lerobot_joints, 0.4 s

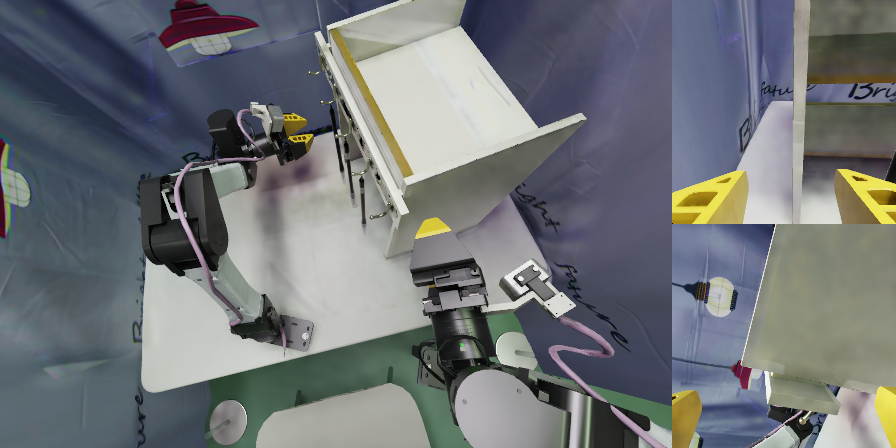R joints 84 39 52 -24 66 81, 168 -69 382, 95 30 -7, 3 -33 -94, 94. L joints 20 112 60 37 75 14, 458 226 184, 57 -82 -7, -82 -57 1, 45. Camera 49 -4 734, 32 18 -93, 22 -97 -11
{"right_j1.pos": 83.9, "right_j2.pos": 38.5, "right_j3.pos": 52.0, "right_j4.pos": -24.2, "right_j5.pos": 66.1, "right_j6.pos": 81.1, "right_grip.pos": 100, "left_j1.pos": 20.0, "left_j2.pos": 112.2, "left_j3.pos": 59.5, "left_j4.pos": 37.5, "left_j5.pos": 74.8, "left_j6.pos": 13.9, "left_grip.pos": 48}

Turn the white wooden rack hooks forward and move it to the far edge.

{"right_j1.pos": 95.3, "right_j2.pos": 38.5, "right_j3.pos": 42.6, "right_j4.pos": -4.4, "right_j5.pos": 76.6, "right_j6.pos": 89.7, "right_grip.pos": 100, "left_j1.pos": 20.0, "left_j2.pos": 112.9, "left_j3.pos": 60.3, "left_j4.pos": 38.2, "left_j5.pos": 75.7, "left_j6.pos": 13.4, "left_grip.pos": 48}
